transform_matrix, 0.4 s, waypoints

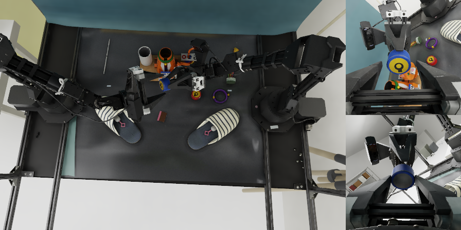R 4 -4 258, -41 88 25, 56 46 -69, 41. L -6 18 262, 41 -87 -27, -72 -13 -68, 61. Camera -269 -23 943, 23 0 -97, 4 -100 1
right matrix: 0.721 0.558 -0.410 0.004 0.142 0.460 0.877 -0.004 0.678 -0.691 0.252 0.258; gripper: 0.041
left matrix: -0.555 -0.722 0.415 -0.006 -0.479 -0.131 -0.868 0.018 0.680 -0.680 -0.273 0.262; gripper: 0.061

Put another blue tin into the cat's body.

right matrix: 0.722 0.558 -0.410 0.003 0.142 0.459 0.877 -0.004 0.677 -0.691 0.252 0.258; gripper: 0.029
left matrix: -0.553 -0.722 0.416 -0.005 -0.478 -0.134 -0.868 0.017 0.683 -0.679 -0.271 0.263; gripper: 0.029
